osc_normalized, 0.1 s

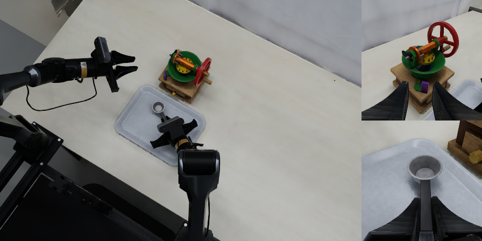R 291 -8 27, 41 75 -51, 87 -49 -1, 11. L 341 143 209, 70 -61 -37, -65 -76 0, 25. Camera -31 -272 1307, 26 17 -95, 54 -84 0

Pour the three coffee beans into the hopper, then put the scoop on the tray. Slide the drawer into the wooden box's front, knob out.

[0.001, 0.000, -0.009, 0.000, 0.000, 0.000, 0.99, 0.000, 0.000, 0.000, 0.000, 0.000, 0.000, 0.48]
